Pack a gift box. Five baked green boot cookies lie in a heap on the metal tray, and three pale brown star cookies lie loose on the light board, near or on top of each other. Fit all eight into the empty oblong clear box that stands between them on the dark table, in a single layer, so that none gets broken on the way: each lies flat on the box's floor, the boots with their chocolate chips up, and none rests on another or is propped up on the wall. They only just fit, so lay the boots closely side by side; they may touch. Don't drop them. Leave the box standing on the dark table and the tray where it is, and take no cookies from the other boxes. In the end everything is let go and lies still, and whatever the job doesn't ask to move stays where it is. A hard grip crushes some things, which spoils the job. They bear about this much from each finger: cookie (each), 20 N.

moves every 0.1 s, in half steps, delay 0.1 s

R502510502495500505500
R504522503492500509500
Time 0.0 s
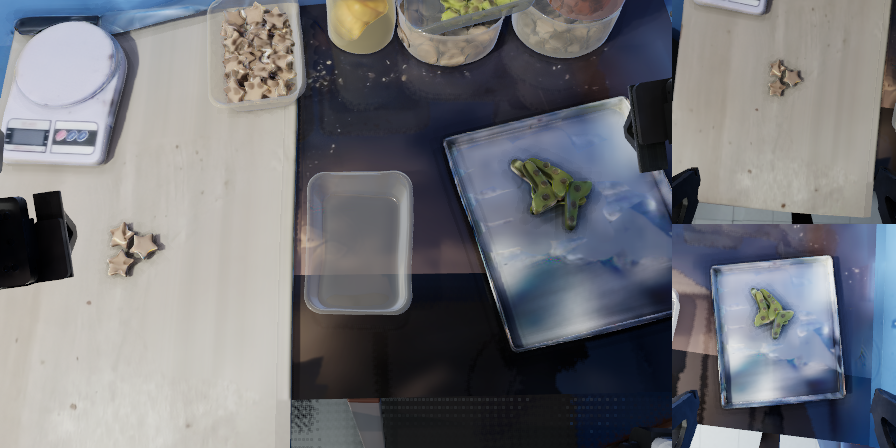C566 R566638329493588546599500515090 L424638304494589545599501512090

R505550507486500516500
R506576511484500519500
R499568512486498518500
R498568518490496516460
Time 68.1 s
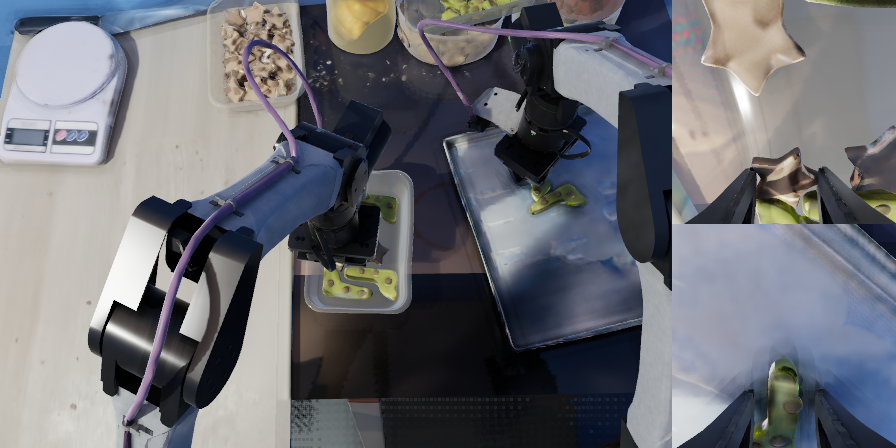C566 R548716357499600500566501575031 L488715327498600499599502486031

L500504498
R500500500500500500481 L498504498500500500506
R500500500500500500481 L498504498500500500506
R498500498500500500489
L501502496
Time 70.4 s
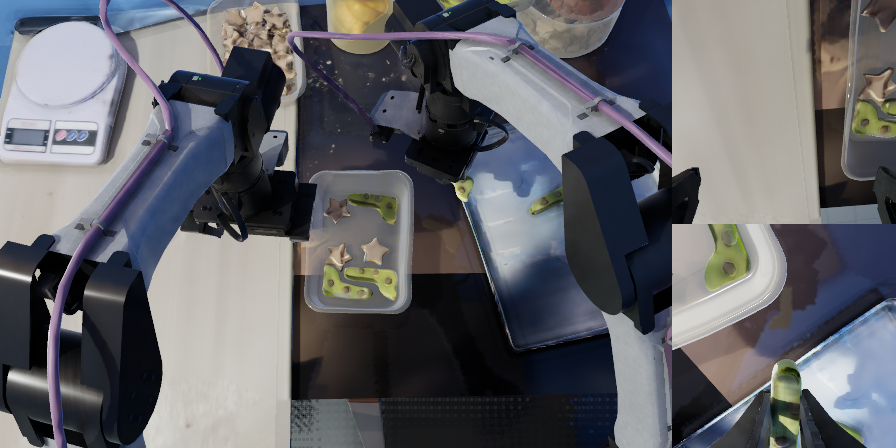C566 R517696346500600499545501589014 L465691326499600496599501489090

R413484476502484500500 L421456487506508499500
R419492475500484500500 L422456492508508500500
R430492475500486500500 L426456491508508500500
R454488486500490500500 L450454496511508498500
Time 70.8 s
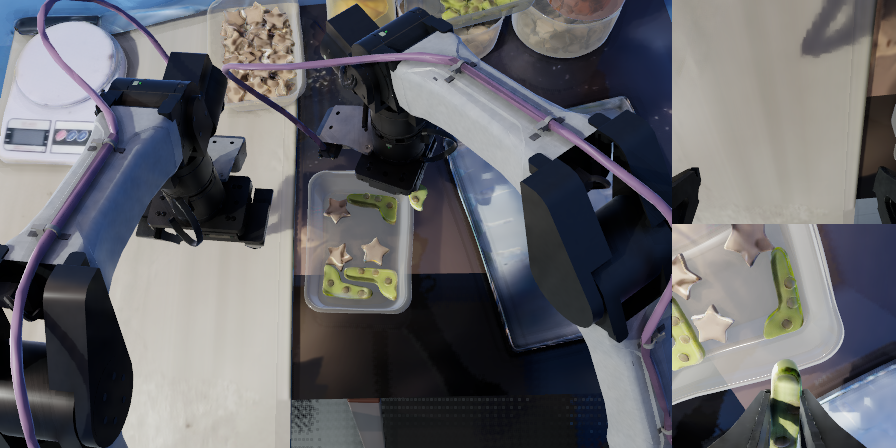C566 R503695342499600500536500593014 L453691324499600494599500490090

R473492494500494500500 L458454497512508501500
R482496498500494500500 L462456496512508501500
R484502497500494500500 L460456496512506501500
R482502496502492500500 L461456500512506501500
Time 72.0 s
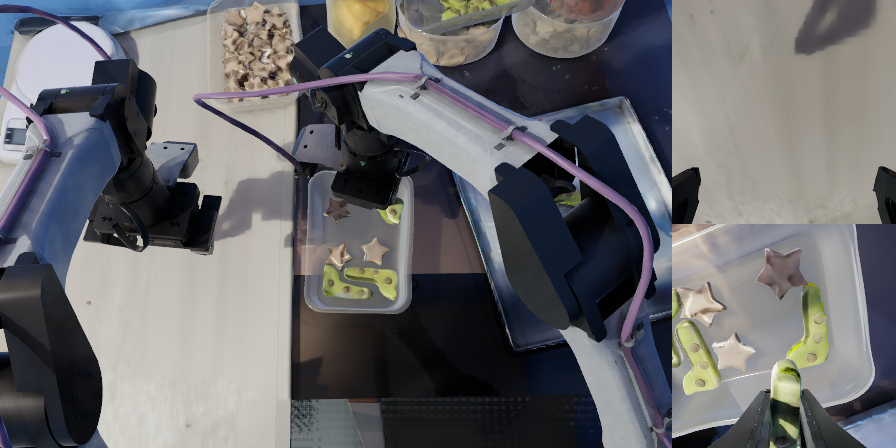C566 R498699340500600500532500595014 L440691323500600494599499487090

R490498500502494502500 L489456502512502502500
R490496500502494502500 L489456502512502502500
R492496498 L489456502512502502500
R492498498 L491460502512502501500
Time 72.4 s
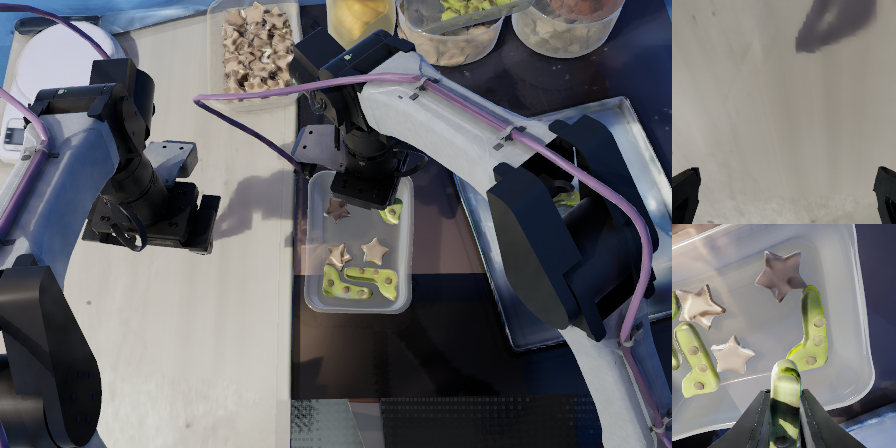C566 R497699340499600500532500595014 L440690323500600495599499487090

R494498499 L494472501508502502500
R496496501 L498486500
R498496502
hold
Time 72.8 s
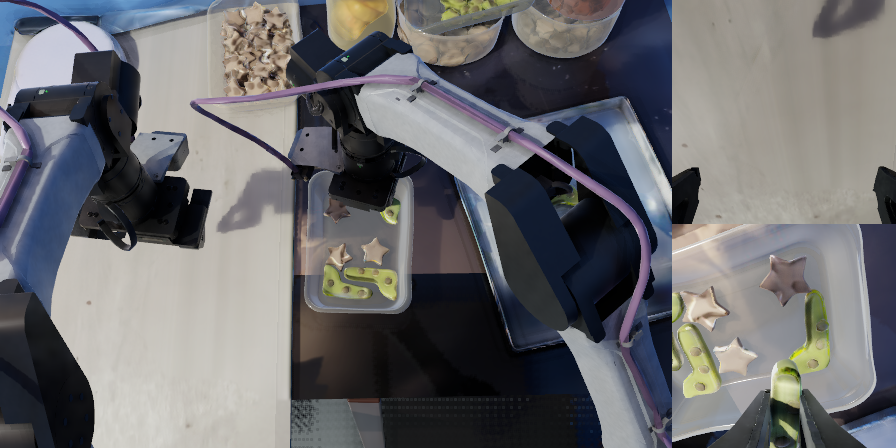C566 R497699340499600500529500596014 L439686323500600499599500486090

hold
L499500504
L501500504
L501500504
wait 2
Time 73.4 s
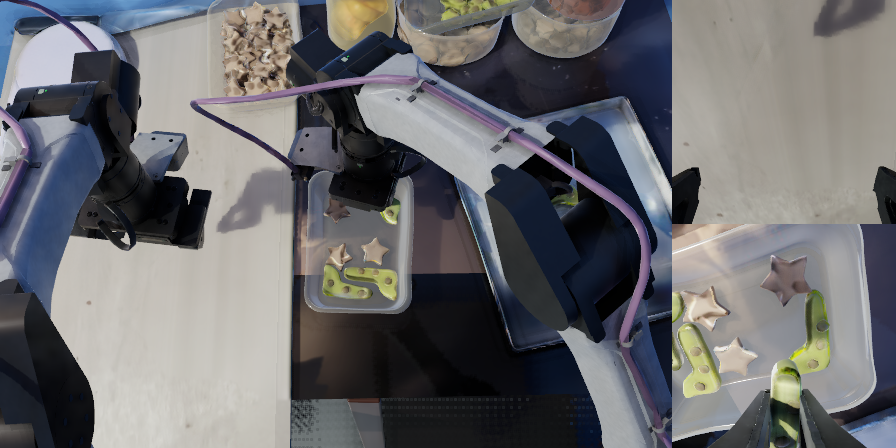C566 R497699339499600500529500596014 L439685323499600500599500486090

hold
hold
hold
hold
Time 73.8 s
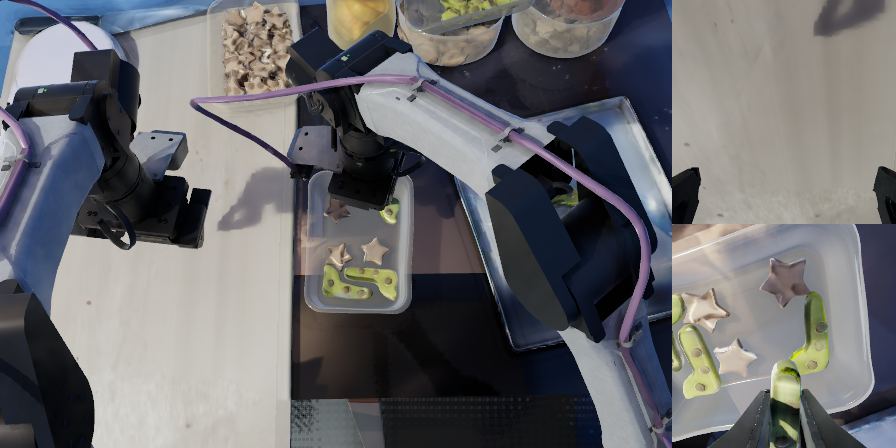C566 R496699340499600500529500596014 L439685323499600500599501486090

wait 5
R500518498500504498500
R499536496500506498500
R499558496500510498500
R499572494498510498500
R497574495498510498500
R496558499500508500500
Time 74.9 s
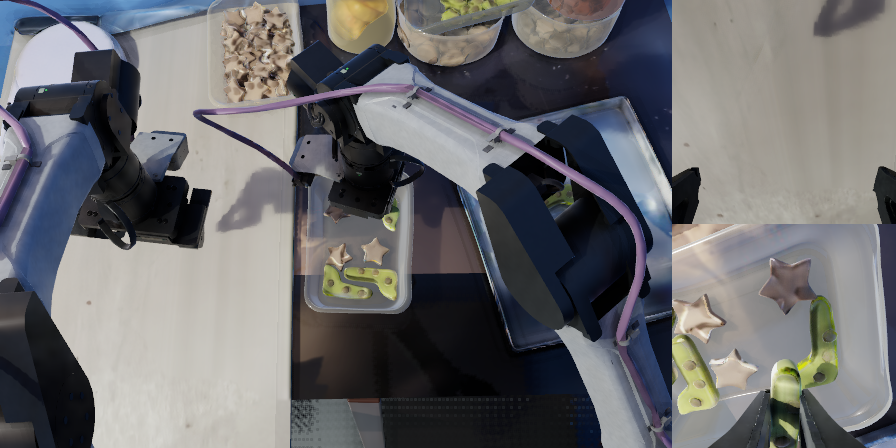C566 R496705339499600500532501595014 L439685323499600499599501486090

R496548499502506500500
R496540499502506500500
R496538499
R499540496
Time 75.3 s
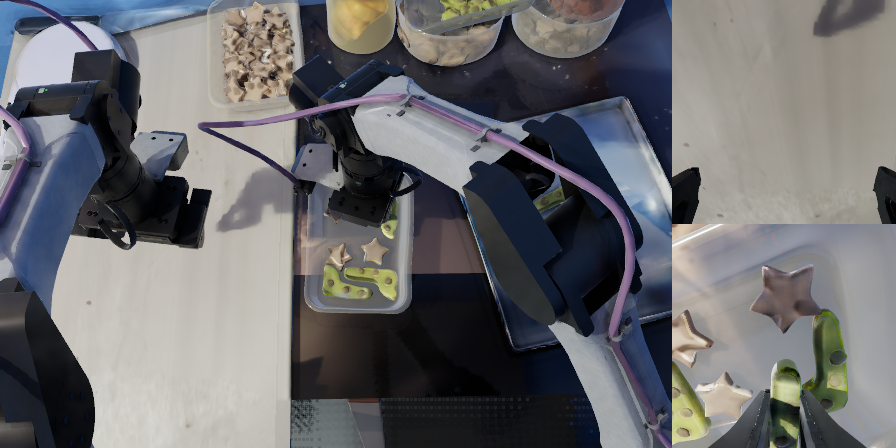C566 R496710340499600500534500594014 L439685323499600499599501486090

R501532494
R503532495
R501532494
R504534493
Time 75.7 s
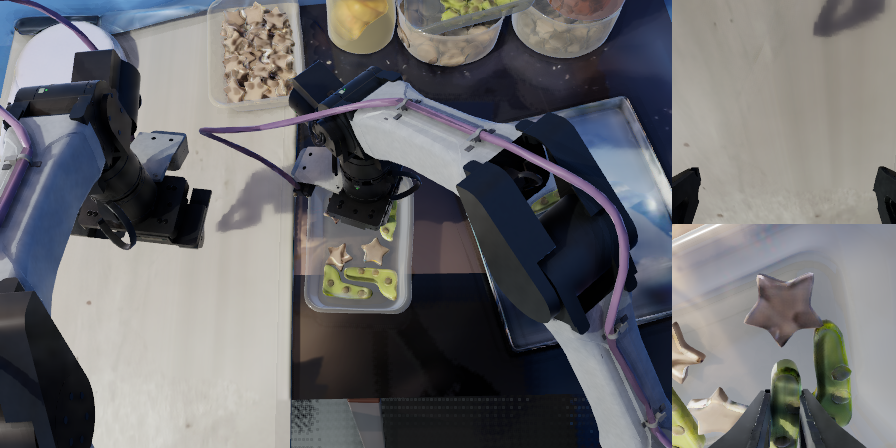C566 R495713340498600501534500594014 L439685323499600499599501486090

R506534489
R506528491
R504522493
R503518495
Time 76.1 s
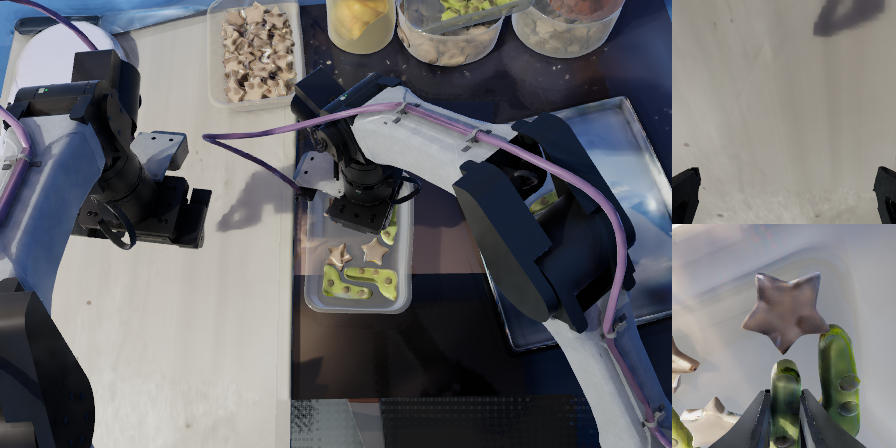C566 R496715340499600500534500594014 L439685323499600499599501486090

R504518493
R504518493
R504516493
R503512496
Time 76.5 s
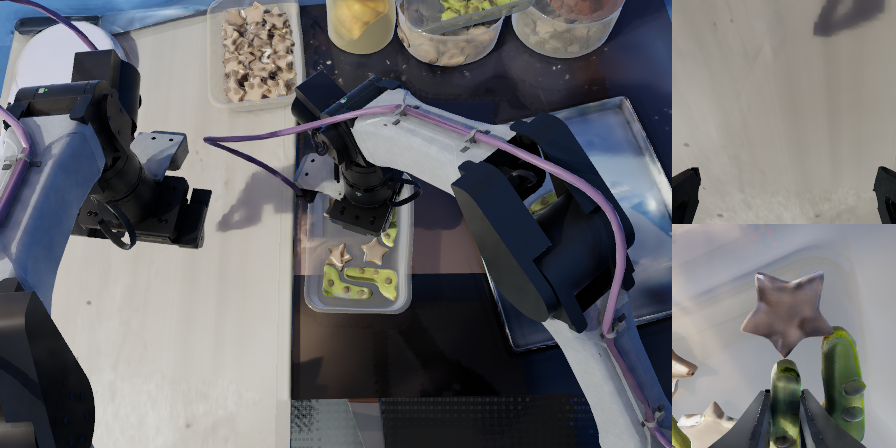C566 R496716339499600500535500594014 L439685323499600499599501486090

R501508496
R503508496
R503508496498500498506
R503508495498500498506
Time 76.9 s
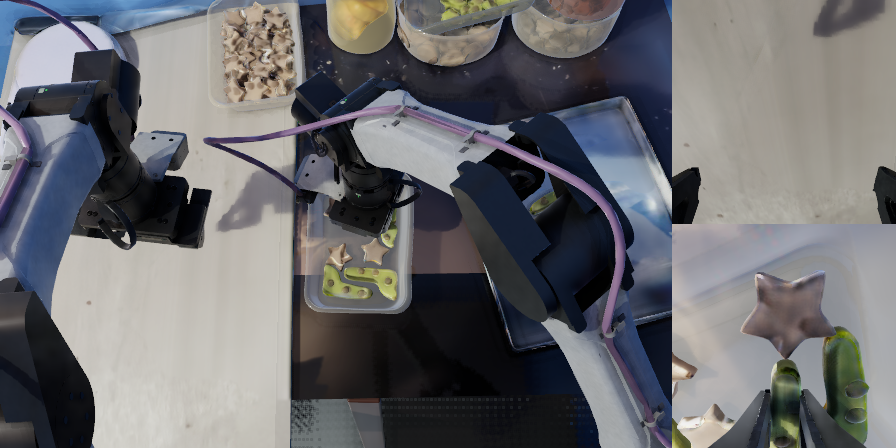C566 R496716339499600500535500594015 L439685323499600499599501486090

R503508495498500498505
R505508497
R507508497
R507508497
R504482503
R501460506
R499426506502502500500
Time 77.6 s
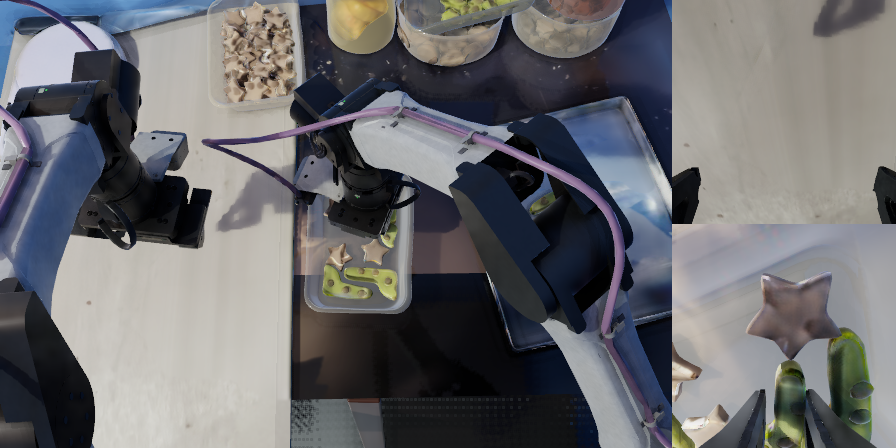C566 R496716339499600500535501594019 L439685323499600500599501486090

R501396506502504500500
R510388500502516500500
R516378499504528501500
R526396501505542503500
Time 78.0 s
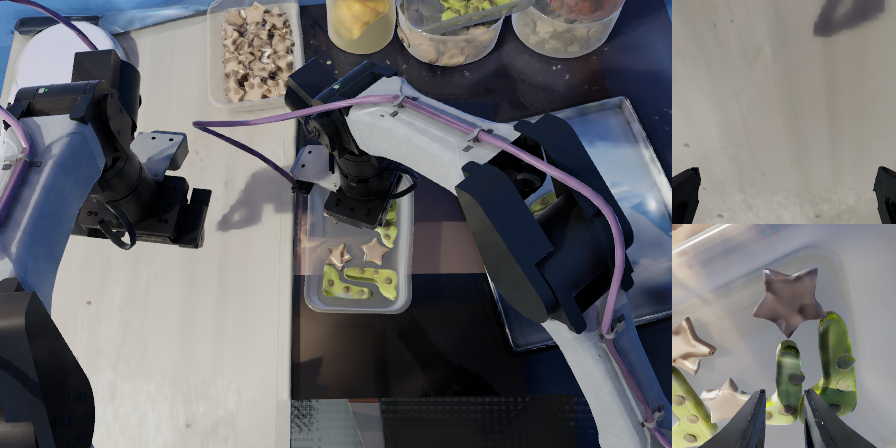C566 R496709339501600498539502592019 L439685323499600500599501486090

R531418507505552503500
R539440508505556503512
R549456508504560501512
R556460508504560501506
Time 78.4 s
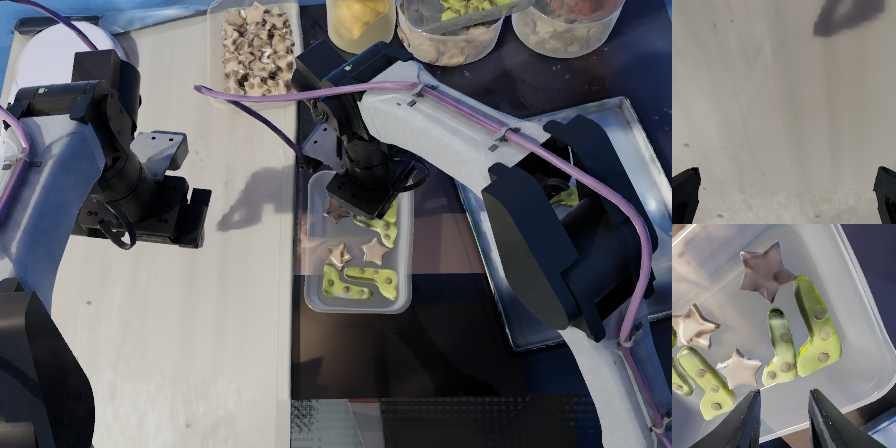C566 R499703338501600498558501581028 L439685323499600500599501486090

R554458514507560504500
R556454518509560504500
R555454522511560506500
R554454524513560507500
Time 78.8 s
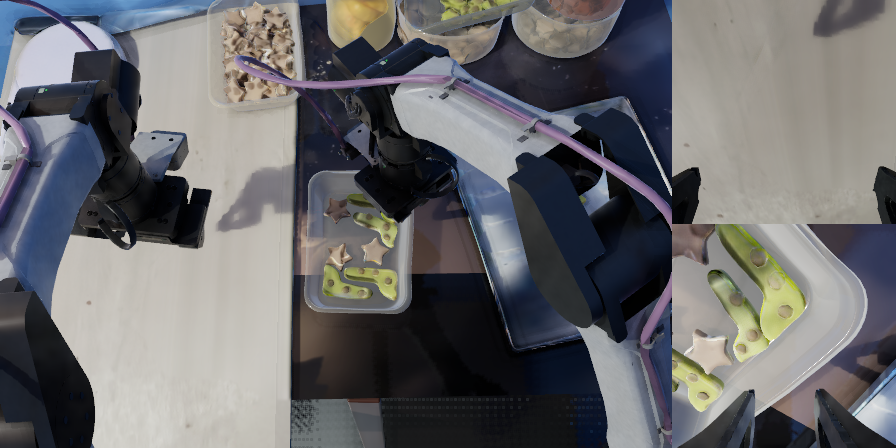C566 R510703338503600496581500558031 L439685323499600500599501486090

R555456522513560505500
R553458521511560504500
R553458521511558504500
R555460522511558504500
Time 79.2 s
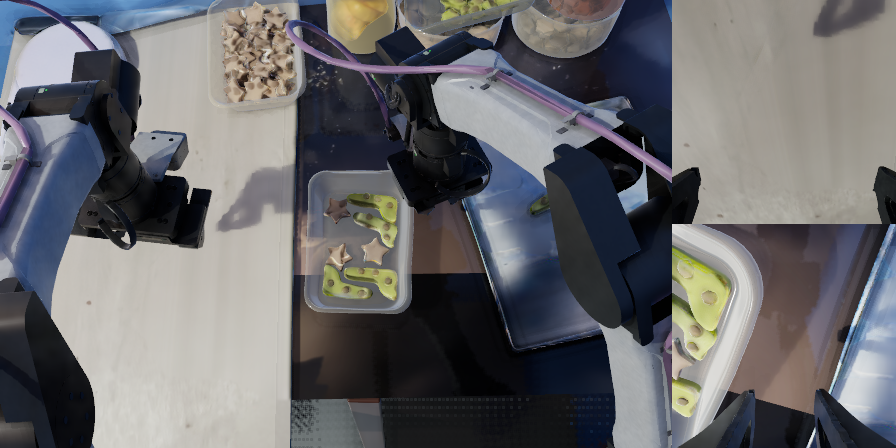C566 R518702340502600496594499535031 L439685323499600500599501486090

R555460520511558504500
R555460520513558505500
R555460520514558503500
R555462520512558502500
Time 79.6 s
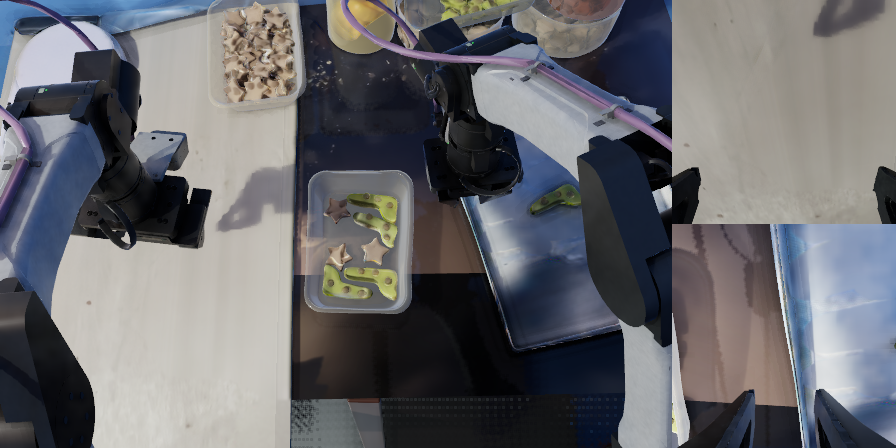C566 R528702341502600496600498507031 L439685323499600500599501486090

R555462522512558502500
R557462520512560502500
R557462518512560502500
R557462518512558502500
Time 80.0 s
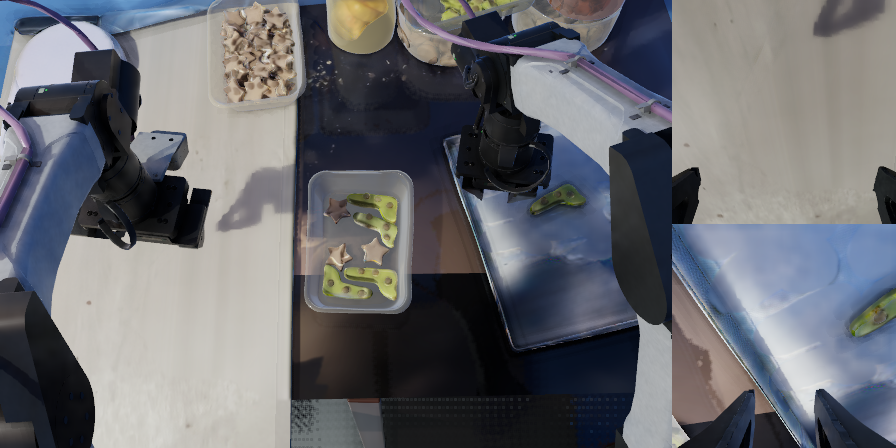C566 R537702342502600496598497478031 L439685323499600500599501486090

R557462518512558502500
R554464517512558501500
R552464517512558501500
R544464515512558501500
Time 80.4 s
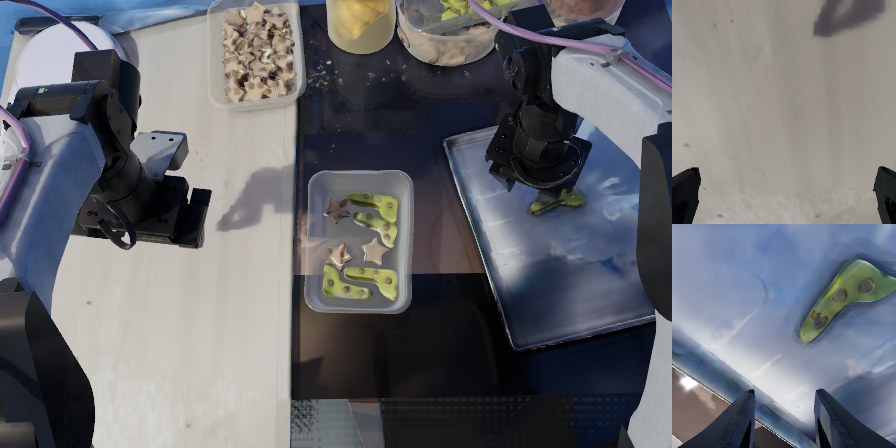C566 R546702343501600496587497451031 L439685323499600500599501486090

R542464515512558501500
R534464513510558500500
R528466512510556500500
R520476512510544500500
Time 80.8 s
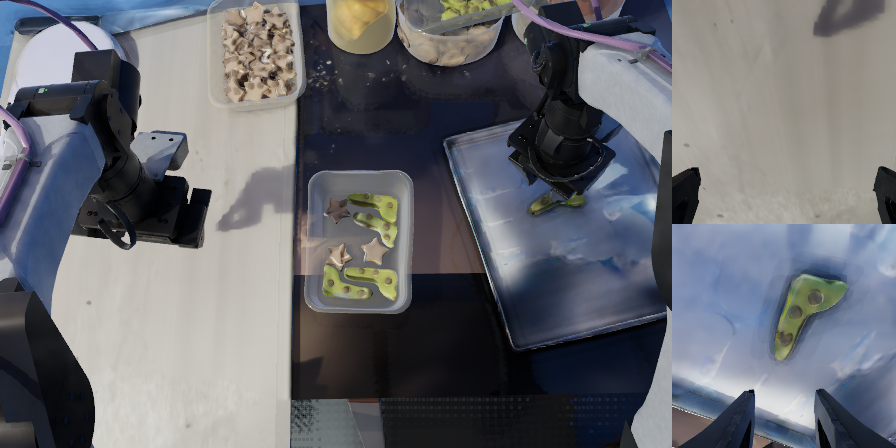C566 R552702343501600496570496429031 L439685323499600500599501486090

R514482511510532500500
R512486511510522500500
R510488510510516500500
R510488512510510500500
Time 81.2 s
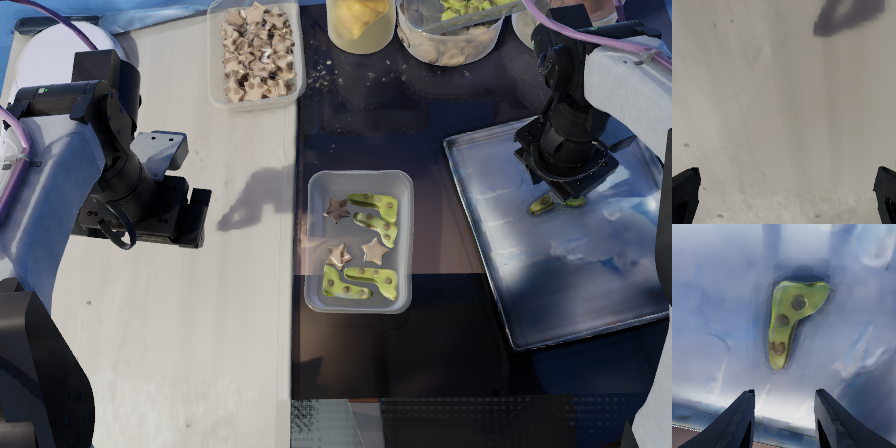C566 R553703343500600496559497419031 L439685323499600500599501486090

R510490512508506500500
R510492512508504500500
R510490512508504500500
R511488508506502499500
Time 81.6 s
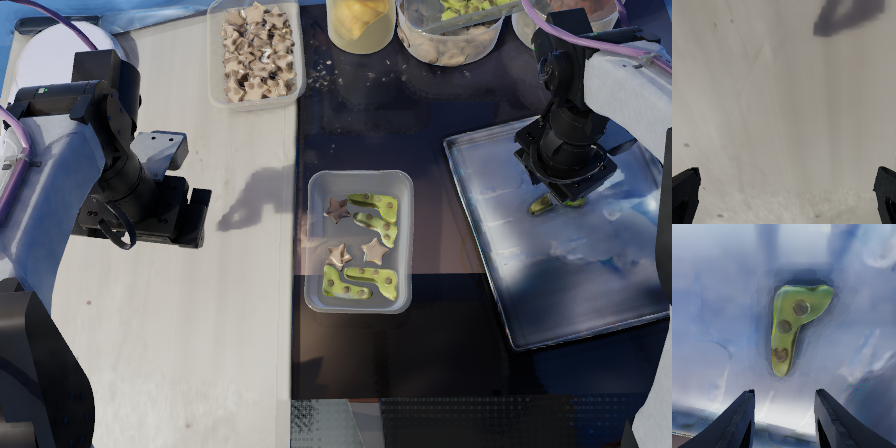C566 R553705344500600498557498418031 L439685323499600500599501486090

R511484508506502499500
R509484508506502499500
R509484508
R509482508
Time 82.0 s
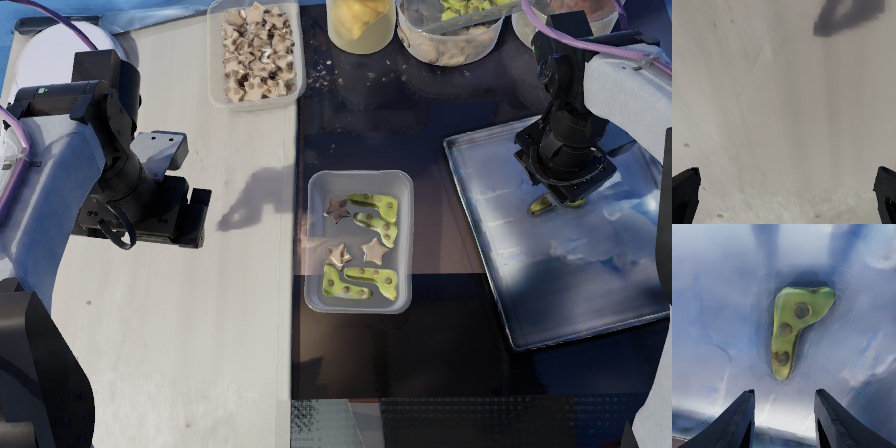C566 R553705344500600498557499418031 L439685323499600500599501486090

R509482508
R507482508
R503482507
R501484504
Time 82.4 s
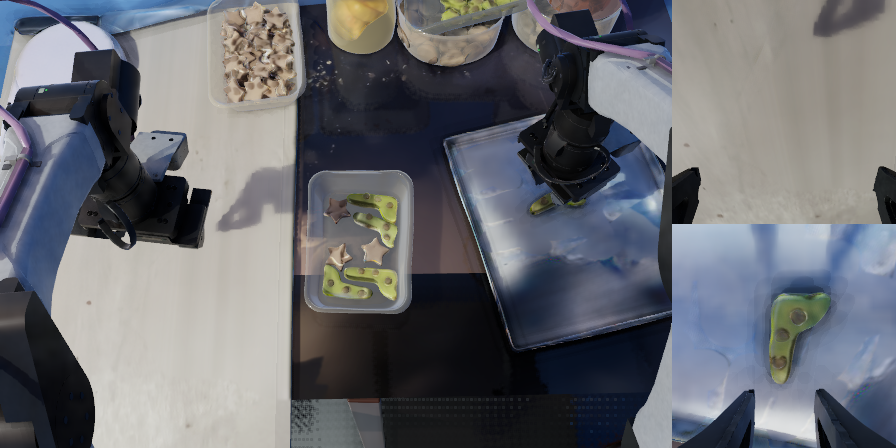C566 R554705344500600499556499417031 L439685323499600500599501486090

R501488504
R502494502
hold
hold
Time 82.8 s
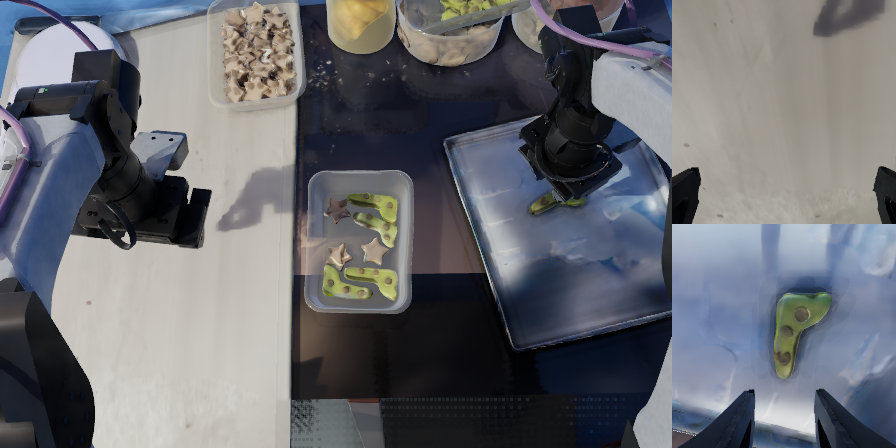C566 R554703345500600501556501417031 L439685323499600500599501486090

hold
R502512502498502498500
R504526503498506498500
R504542501498508500500
R502552500498508500500
R503562496496508499500
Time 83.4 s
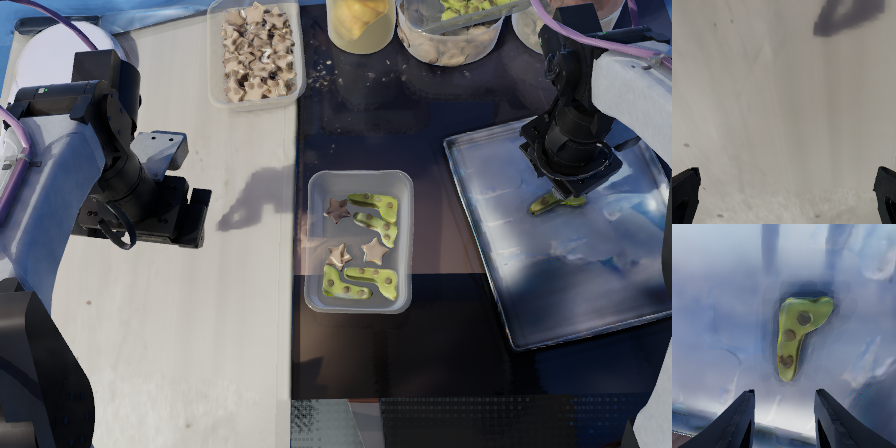C566 R554703346500600502555502416031 L439685323499600500599501486090

R504564493494508499500
R504558493494506499500
R504552493496504499500
R504550493
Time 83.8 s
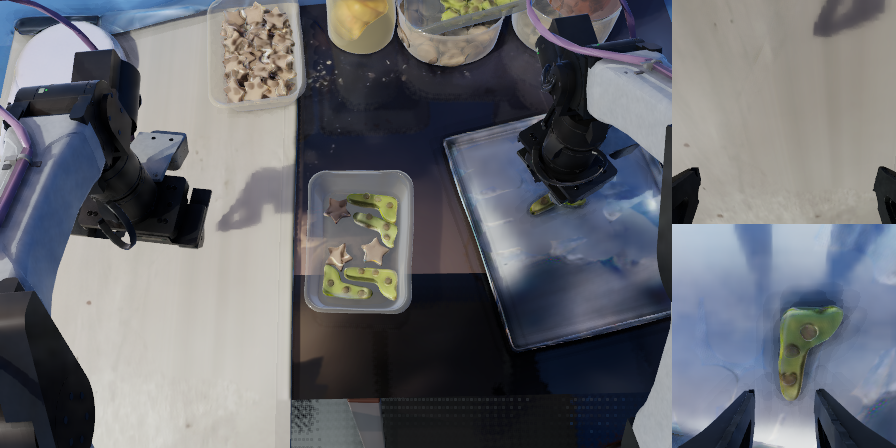C566 R554708346500600503553502415031 L439685323499600500599501486090

R504550491494504499500
R504548491494504499500
R502548488494504499500
R503542486494502501500
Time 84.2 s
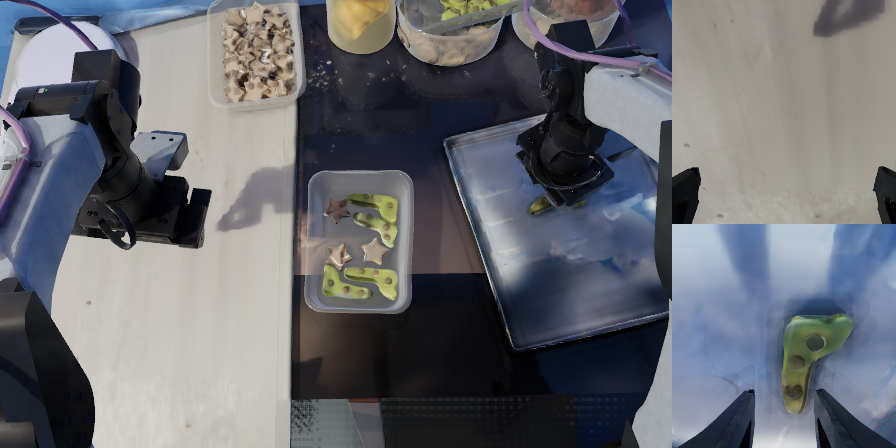C566 R554710346500600503552503415031 L439685323499600500599501486090

R503538486494502501500
R502536488492502500500
R503534486492502500500
R501534486492502500500
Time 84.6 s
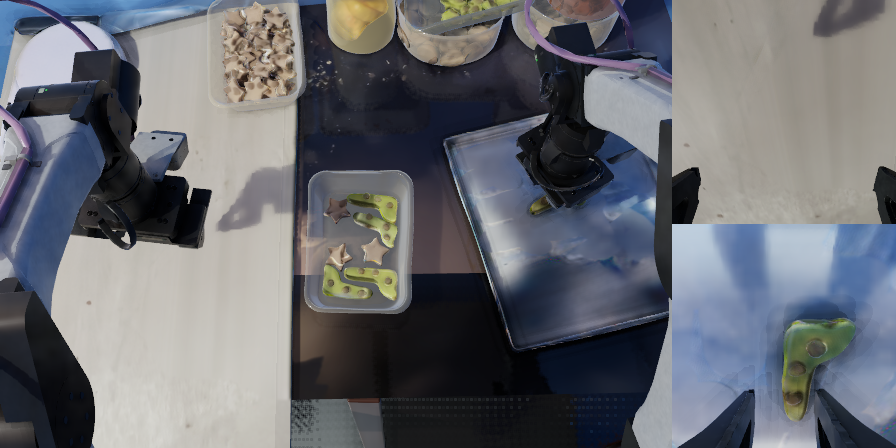C566 R555711347500600504552503415031 L439685323499600500599501486090

R501532486492502500500
R501528488494502501500
R500518490
R498506498
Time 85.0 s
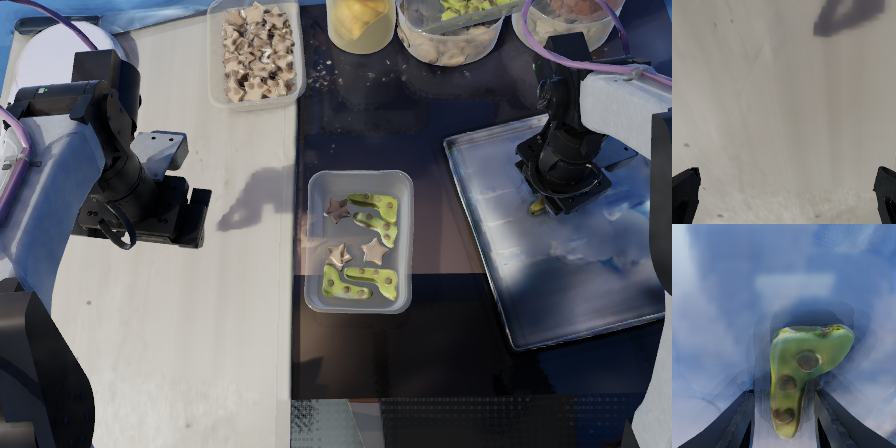C566 R555715345501600500551500414031 L439685323499600500599501486090

hold
hold
hold
hold
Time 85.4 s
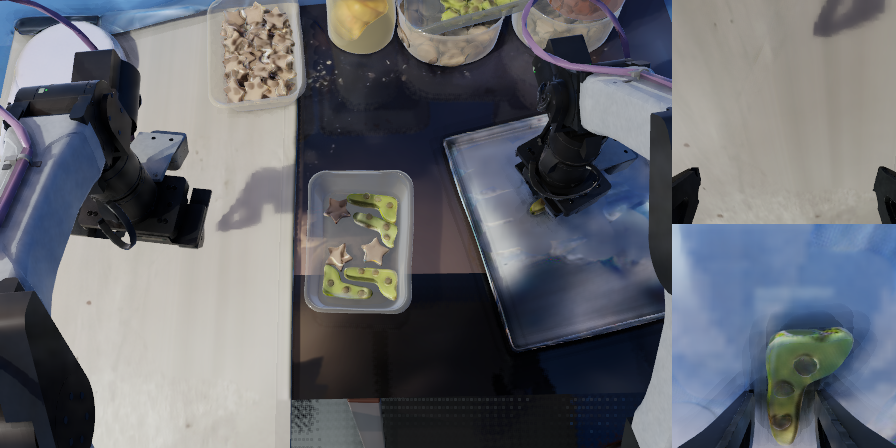C566 R555716345501600500551500414031 L439685323499600500599501486090

R500498500500500500482
R500498500500500500482
R500498500500500500490
hold
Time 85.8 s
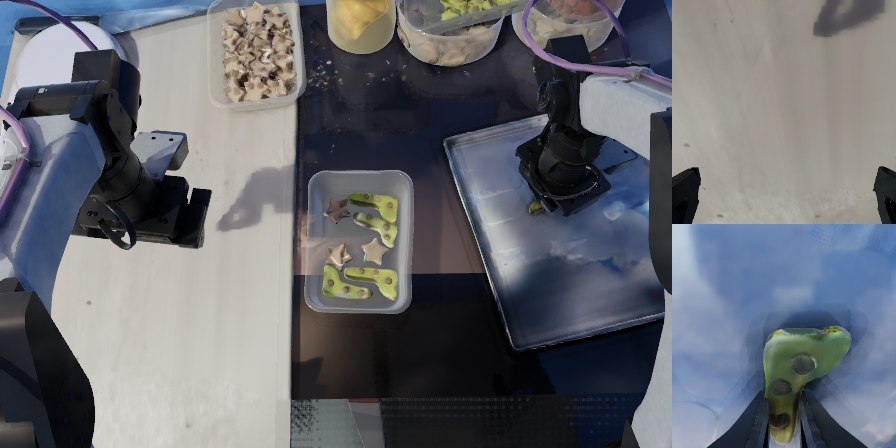C566 R555716345501600500551500414015 L439685323499600500599501486090

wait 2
R499474504
R500452508
R499418506500498500500
R499392506502496500500
R495378495502484500500
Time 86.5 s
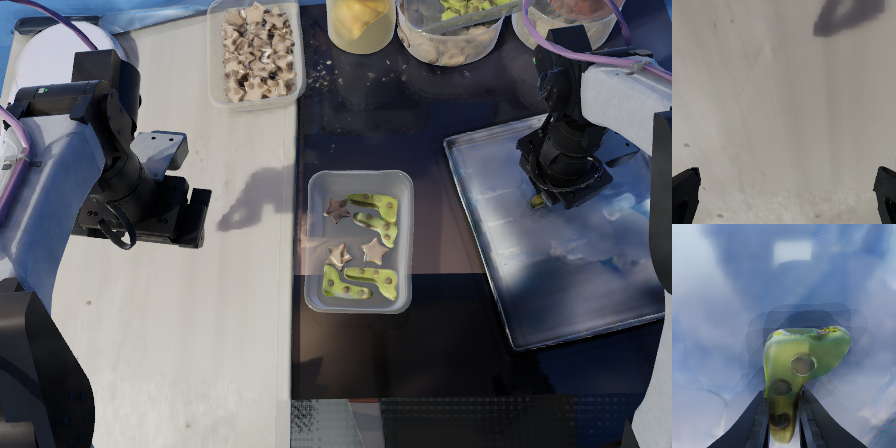C566 R555710346501600499551499414015 L439685323499600500599501486090

R492376488502472500500
R487406483500456500500
R482436480498446500500
R472464480496440499500
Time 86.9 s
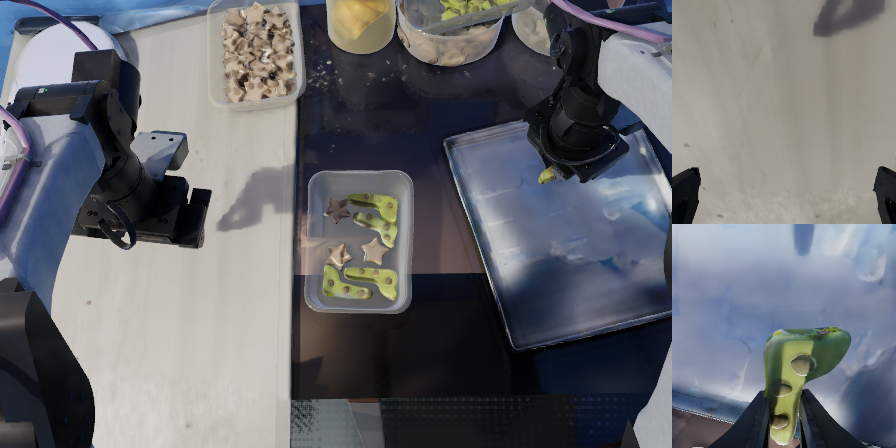C566 R554697346500600501559501419015 L439685323499600500599501486090

R464472484500436500500
R458474493502434500500
R454474496504434501500
R449474497506434501500
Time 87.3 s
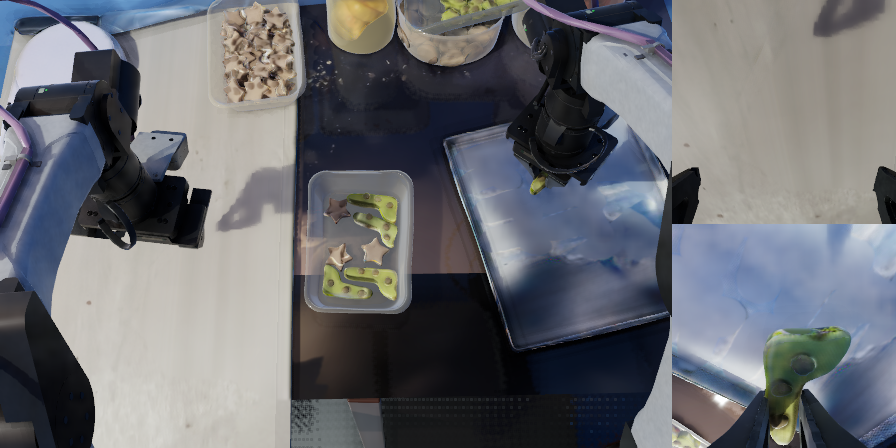C566 R549696344501600498579498439015 L439685323499600500599501486090

R446478497506434501500
R446480495506436501500
R446480497506436501500
R445480499506436501500
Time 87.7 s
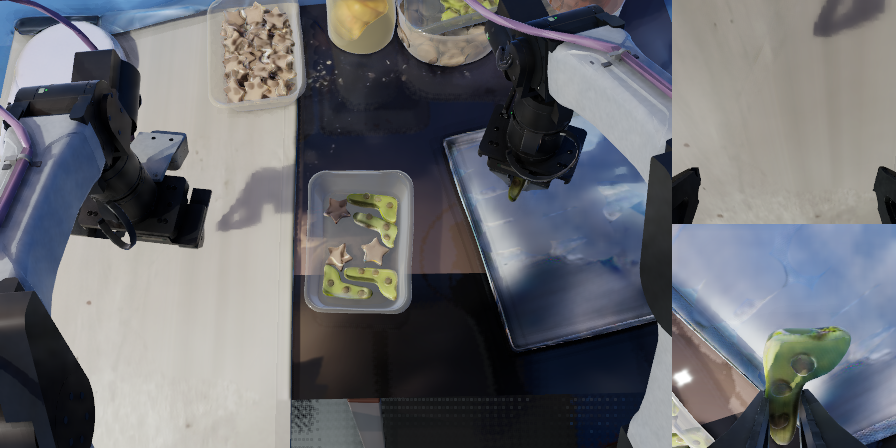C566 R541695342501600499594499465015 L439685323499600500599501486090

R443480500504436501500
R443484498504436501500
R444488494502436500500
R447496491500436500500
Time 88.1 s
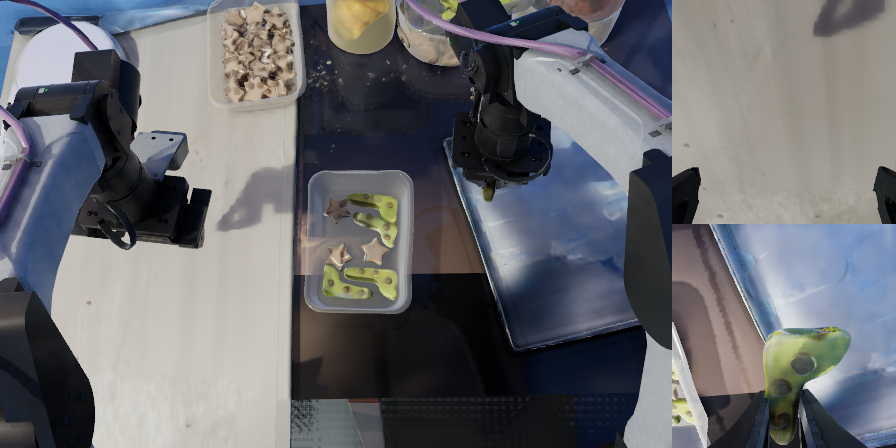C566 R531693341499600501600501497015 L439685323499600500599501486090

R446496493500436500500
R446496495500436500500
R444494494500434500500
R442494492500434500500
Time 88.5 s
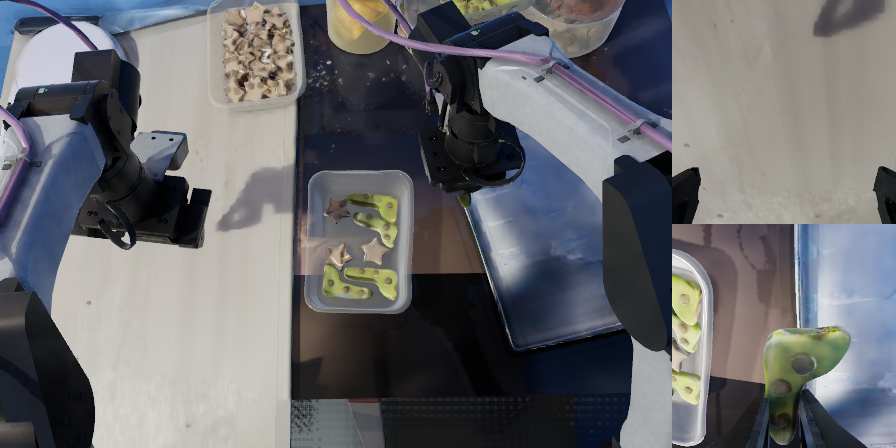C566 R523693340499600501597501525015 L439685323499600500599501486090

R443494490500434500500
R445494490500436500500
R444496492500436500500
R444496492500436500500
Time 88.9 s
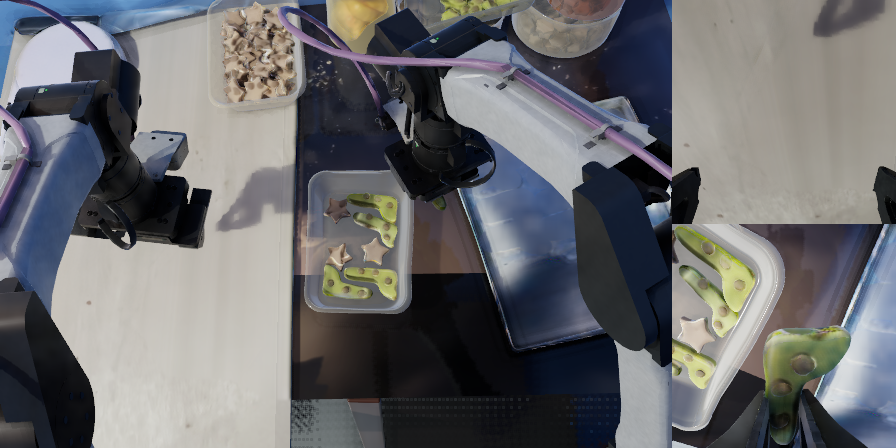C566 R515693339499600501587501549015 L439685323499600500599501486090

R443496490500436500500
R443496488500436500500
R443496488500434498500
R447496489498434498500
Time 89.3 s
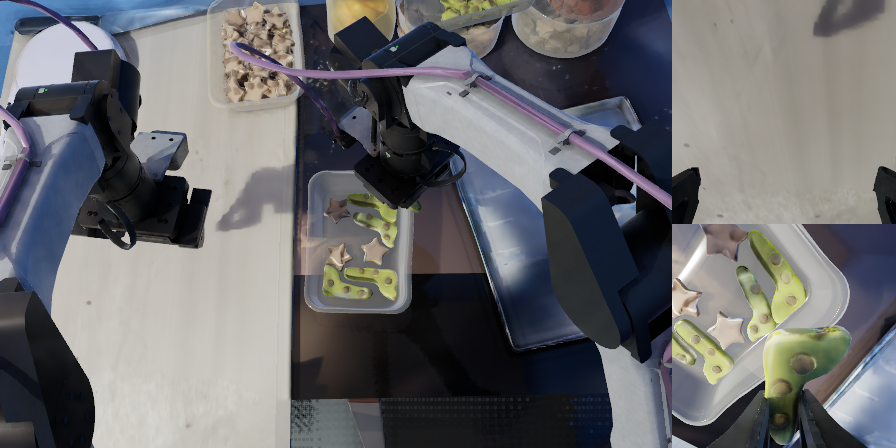C566 R506693337498600501569500572015 L439685323499600500599501486090

R449496491498434498500
R455496490498436498500
R459496489500436498500
R466496489498434498500
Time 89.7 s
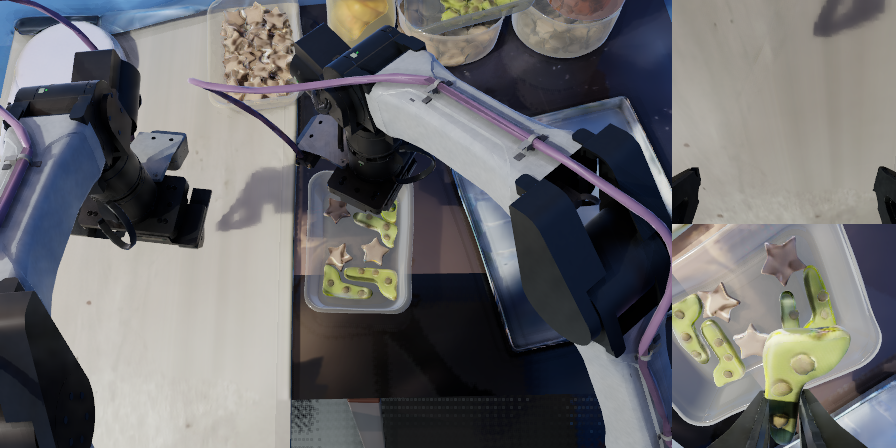C566 R498693336498600501546500589015 L439685323499600500599501486090

R470496489498434498500
R475498493500436498500
R479502492500438498500
R485510493498452498500
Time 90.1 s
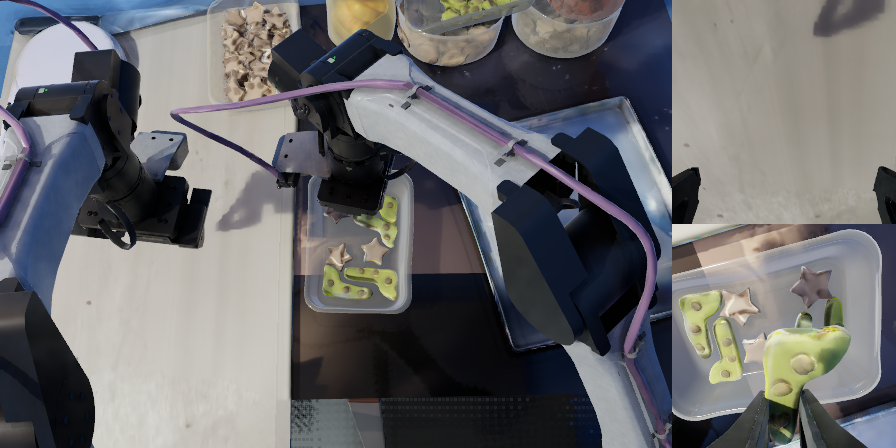C566 R493693335498600500519500598015 L439685323499600500599501486090

R489516496498464500500
R490518498500474500500
R492516500500480500500
R492520498500486500500
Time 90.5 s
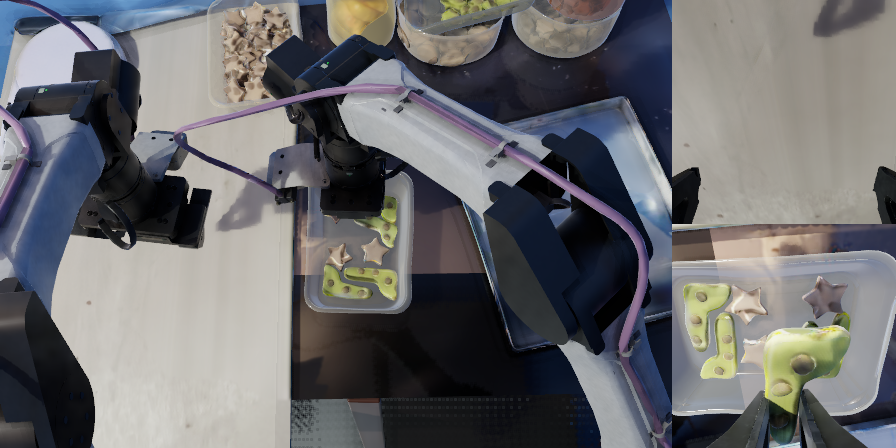C566 R492695335499600500504500600015 L439685323499600500599501486090

R495526497500490498500
R495530495500492498500
R495524497500492498500
R495518497500492500500
